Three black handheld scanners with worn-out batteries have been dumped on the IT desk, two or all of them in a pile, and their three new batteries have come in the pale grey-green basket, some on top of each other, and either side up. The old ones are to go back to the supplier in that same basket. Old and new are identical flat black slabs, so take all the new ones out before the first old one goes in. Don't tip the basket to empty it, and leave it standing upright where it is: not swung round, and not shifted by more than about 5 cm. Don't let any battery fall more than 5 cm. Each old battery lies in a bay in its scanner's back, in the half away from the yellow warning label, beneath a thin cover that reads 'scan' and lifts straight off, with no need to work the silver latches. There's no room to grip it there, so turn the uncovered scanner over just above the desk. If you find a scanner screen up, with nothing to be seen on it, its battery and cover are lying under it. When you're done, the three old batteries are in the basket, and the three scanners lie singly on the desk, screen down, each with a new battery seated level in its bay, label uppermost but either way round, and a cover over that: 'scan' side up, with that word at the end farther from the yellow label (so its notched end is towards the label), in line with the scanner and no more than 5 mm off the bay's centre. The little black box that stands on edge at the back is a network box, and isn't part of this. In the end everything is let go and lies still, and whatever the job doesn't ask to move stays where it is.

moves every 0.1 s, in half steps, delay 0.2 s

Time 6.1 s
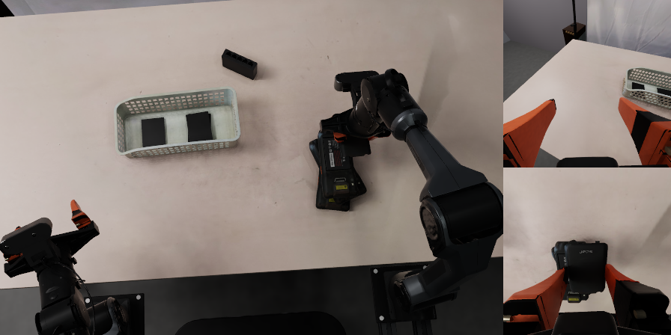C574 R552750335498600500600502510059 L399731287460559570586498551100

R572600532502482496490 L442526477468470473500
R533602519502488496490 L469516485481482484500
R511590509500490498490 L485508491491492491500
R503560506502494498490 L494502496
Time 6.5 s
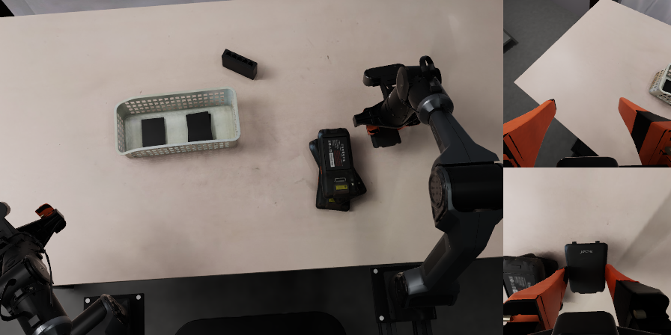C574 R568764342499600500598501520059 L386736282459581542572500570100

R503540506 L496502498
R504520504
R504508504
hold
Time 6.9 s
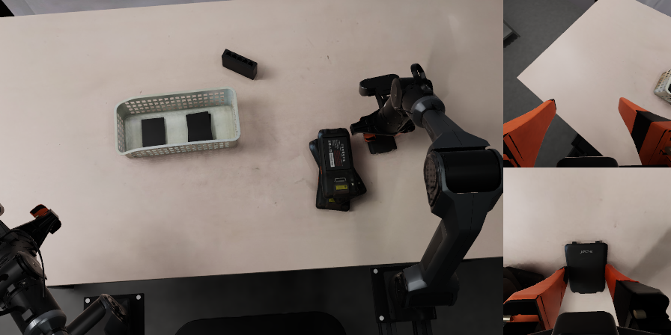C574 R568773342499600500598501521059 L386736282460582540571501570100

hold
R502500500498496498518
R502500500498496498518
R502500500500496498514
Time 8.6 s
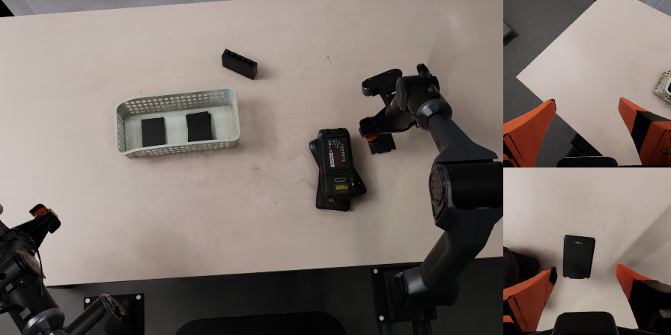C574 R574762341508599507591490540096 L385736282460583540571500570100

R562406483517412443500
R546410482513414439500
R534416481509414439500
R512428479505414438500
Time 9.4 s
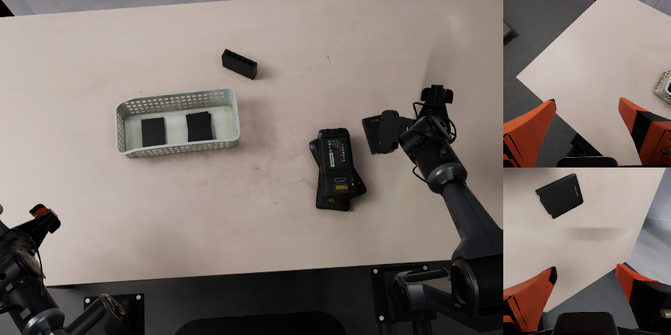C574 R587736333541578547492452587096 L385736282460583540571500570100

R416500475489404459500
R390522471485404465500
R372538469481404468500
R366550451478404470500
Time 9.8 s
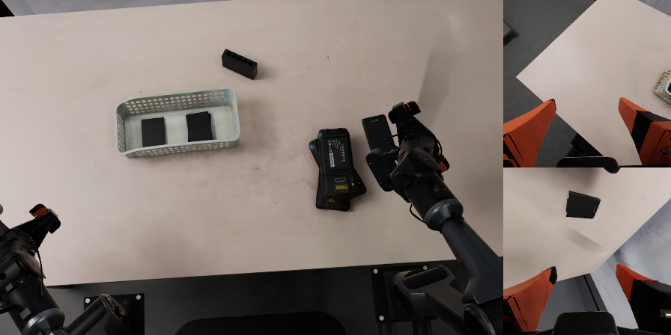C574 R575736328529574561438466570096 L385736282460583540571500570100

R367558433478404470500
R384562418480408470500
R399560411482414472500
R428546426488434479500
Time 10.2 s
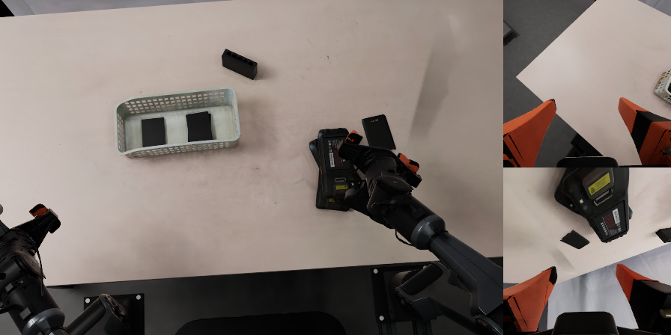C574 R555744320508578562405487528096 L385736282460583540571500570100

R449532442491450485500
R475518466495474494500
R490510481496488498500
R497504490
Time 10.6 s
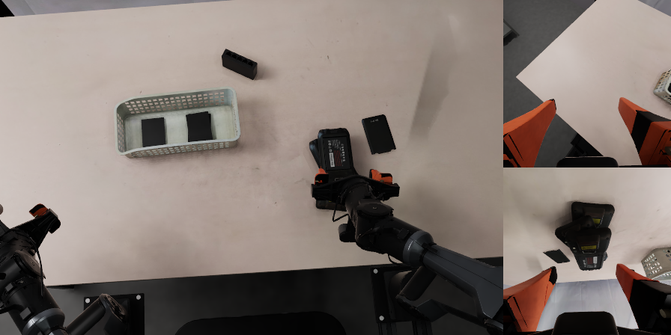C574 R545750311497581558400499496096 L385736282460583540571500570100

R499504492
R500502494
R500502494
R500502494
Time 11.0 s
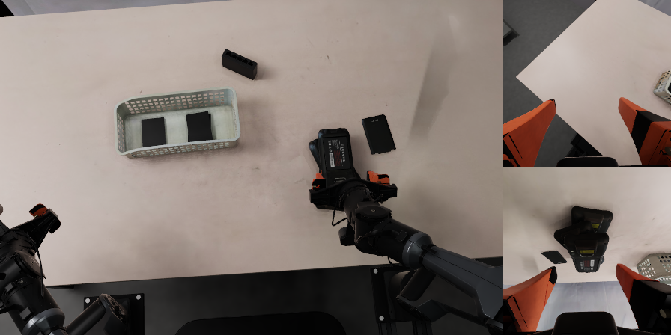C574 R545750310496581558400499495096 L385736282460583540571500570100

hold
hold
hold
hold
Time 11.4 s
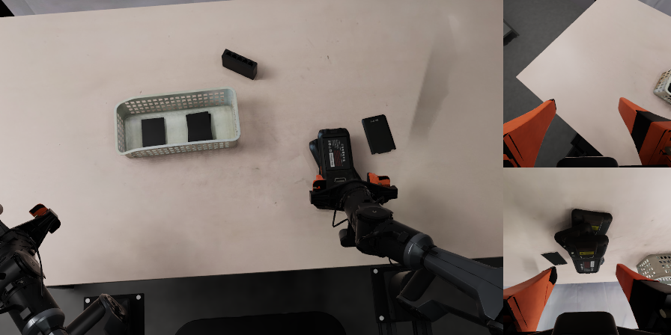C574 R545750310496582557400498495096 L385736282460583540571500570100

R498516502502500500500
R498532502
R498548504502500498500
R498556504
R498546504
R498534504
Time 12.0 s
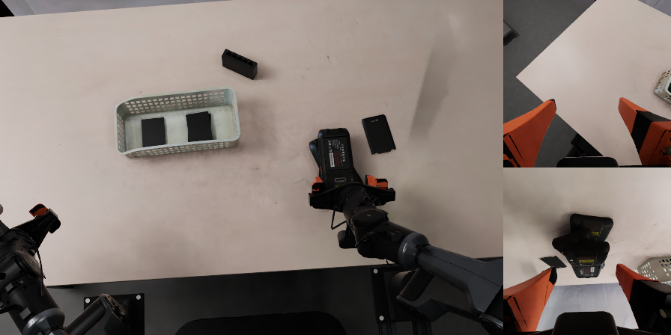C574 R544756310495581558400498495096 L385736282460583540571500570100

R500520504
R502512502
R502506500
R504506500
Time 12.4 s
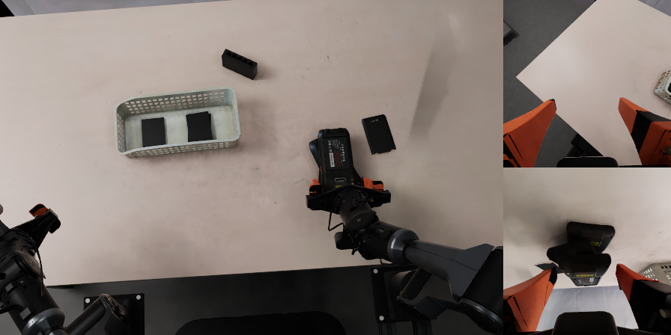C574 R544760310494581558400497494096 L385736282460583540571500570100

R504506500
R504506500
R504504500
hold
R502502502500500498460
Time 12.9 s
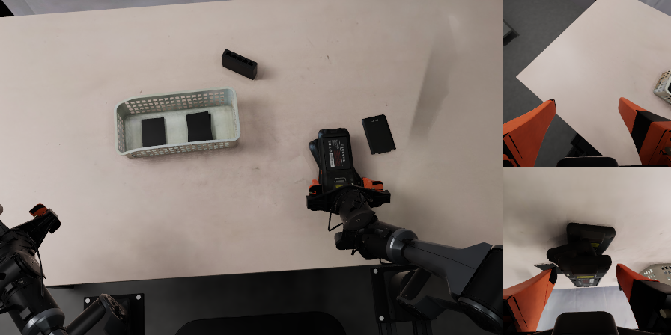C574 R544760310495581558400498494096 L385736282460583540571500570100

R502500502500500498460
R500500502502500498472
R500498502502500500481
R500498502502500500481
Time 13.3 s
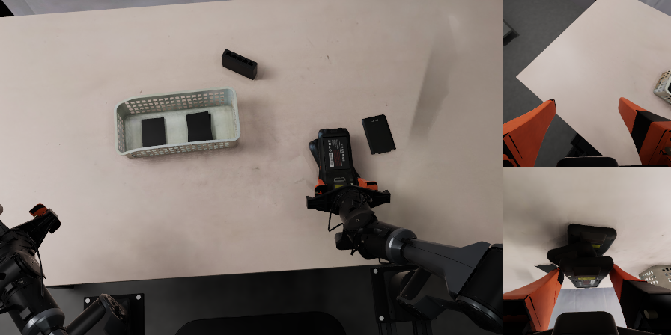C574 R544761310495581558400499494074 L385736282460583540571500570100

R500498500500500498481
R502480502
R504462502
R502422502502502502490
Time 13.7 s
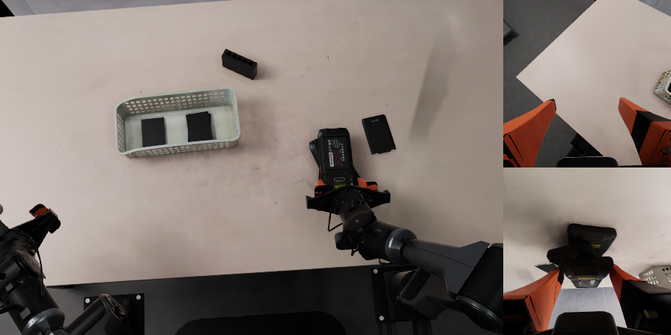C574 R544761310496581558400499494074 L385736282460583540571500570100

R495388508504504504490
R464376521501518518490
R433380529497530532490
R401396536494546548490
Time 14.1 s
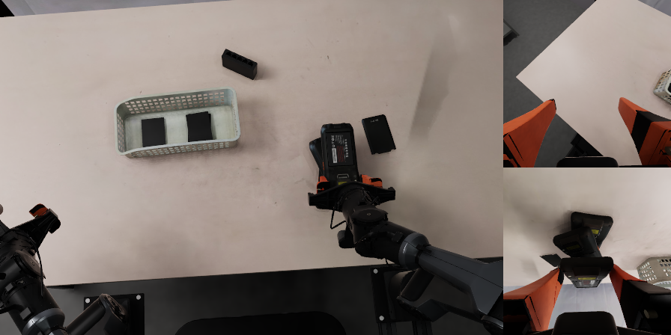C574 R543748310497582558400499497074 L385736282460583540571500570100

R380408540493552558490
R368424537489556561490
R363430535487558563490
R359432529485558563490
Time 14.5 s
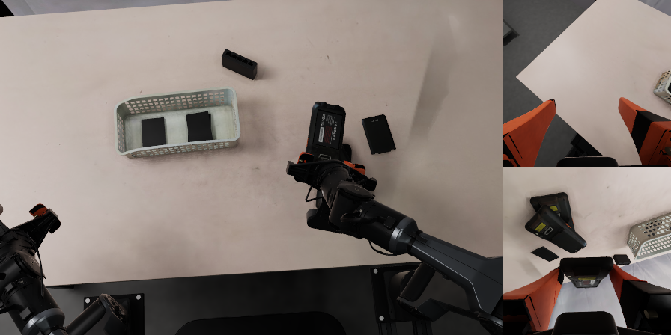C574 R530736316494583556405479521074 L385736282460583540571500570100

R356434522483560565490
R354438514479558564490
R353440510476558566490
R351442502473556564490
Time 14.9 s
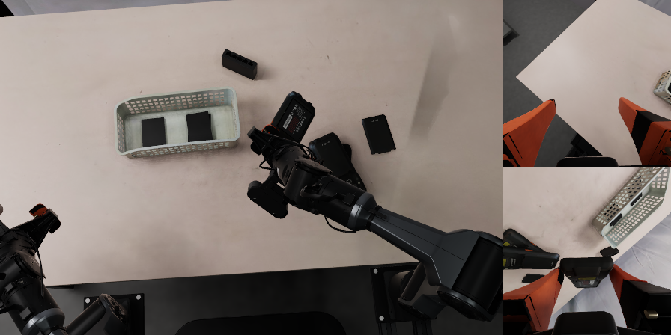C574 R505727320485584551432454556074 L385736282460583540571500570100

R350442494469556564490
R349444483465554563490
R350446476463554563490
R350450466459552563490
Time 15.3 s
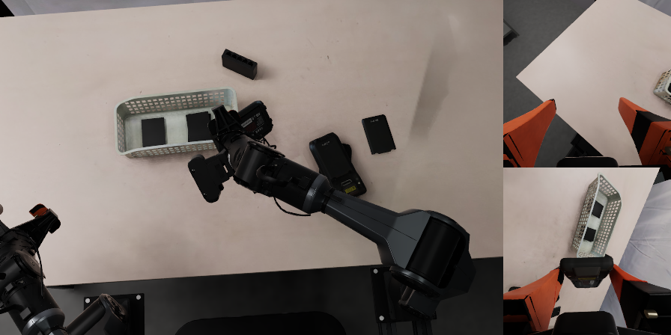C574 R484723320476586545464449579074 L385736282460583540571500570100

R351450460455552562490
R356452448449550560490
R359454438445548558490
R377488436450540550490
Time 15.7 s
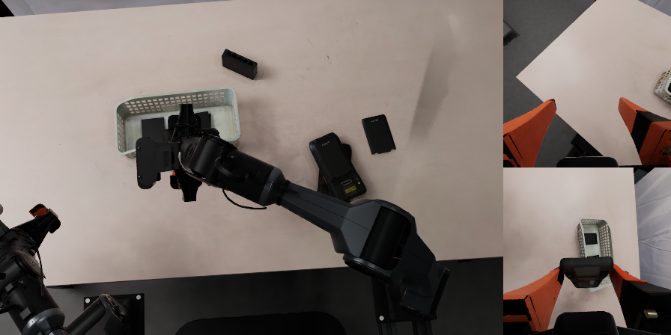C574 R460720316464587534504465594074 L385736282460583540571500570100

R393522439454534544490
R429562460471522532490
R451584482486512523490
R472570498497506518490
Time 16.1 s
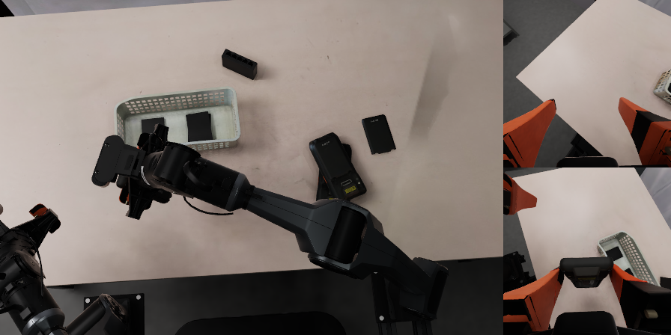C574 R443725306454586521531494595074 L385736282460583540571500570100

R477548506501502516490
R477504506503500516490
R477472506503500518490
R479460506503502516490
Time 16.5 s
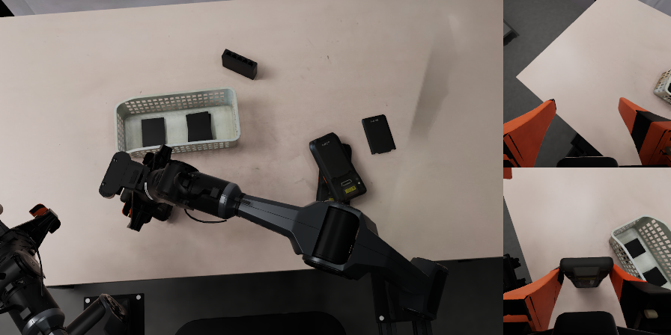C574 R441744304454587518535499594074 L385736282460583540571500570100

R482460504503500514490
R483460507503500514490
R483460507503500514490
R483462507503500512490
R487466507503500510490
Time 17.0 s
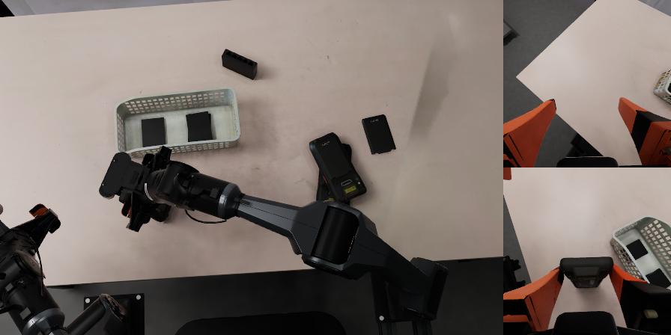C574 R440744303452586518535500594074 L385736282460583540571500570100

R494472505503500508490
R498482504
R500492502
hold
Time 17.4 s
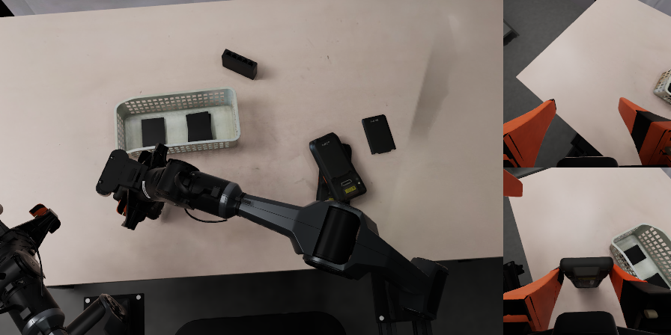C574 R438740304448583519535501594074 L385736282460583540571500570100

R502506498
R502506498
R502506498
R502504498
hold
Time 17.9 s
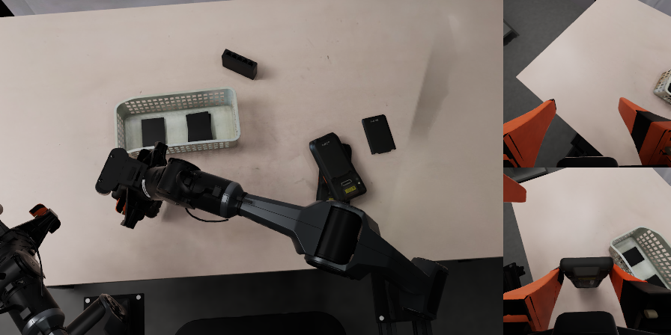C574 R438739304447583519535501594074 L385736282460583540571500570100

hold
hold
R510506495507502513490
R523512490512502525490
R536516483519502540490
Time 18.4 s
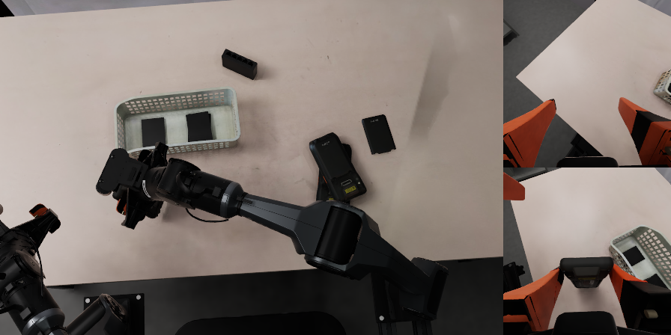C574 R439740304447583519535501594074 L385736282460583540571500570100

R542512479524502550490
R548506476525500560490
R555510470525496562490
R560520473525496564490
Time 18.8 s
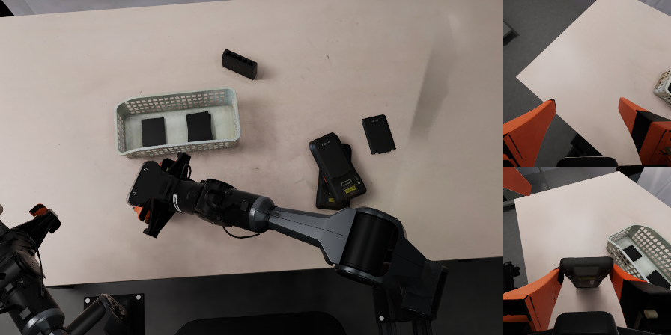C574 R448743301429564529537499593074 L385736282460583540571500570100

R562528475523498564490
R554526478518498554490
R545524484513498541490
R525518490506498523490
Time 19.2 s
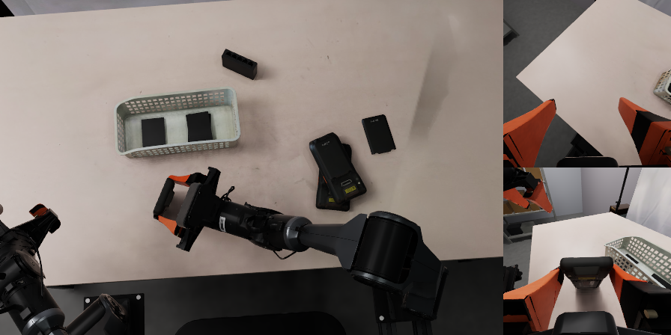C574 R457745298413535534536499593074 L385736282460583540571500570100

R512512495501500512490
R504510498
R502510498
R502514498
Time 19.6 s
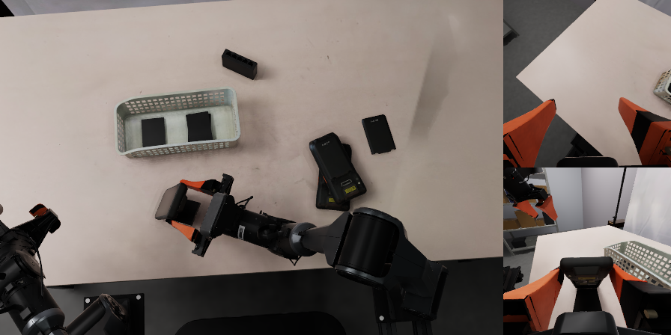C574 R461746297409520535536500593074 L385736282460583540571500570100

R502516498
R502514498
R500508500
R500506498
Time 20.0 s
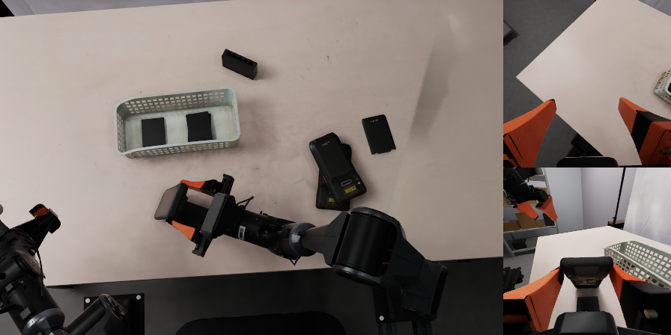C574 R461746297409520535536500593074 L385736282460583540571500570100

R500506500
R500506500
R500506500
R500506498
R500506498
R500506498
R500504500
R500504500
R500504500
R500504498
hold
R500504500
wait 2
R486496505503504484490
R471490510504508470490
R450480518498510452490
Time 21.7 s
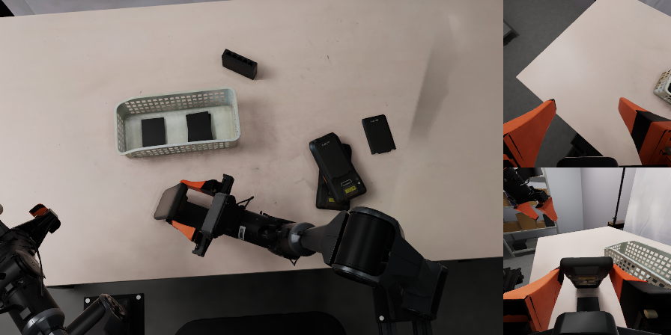C574 R461746297409520535536501593074 L385736282460583540571500570100

R440472525489510439490
R438470527473500438490
R440468525459488442490
R442466523457488442490
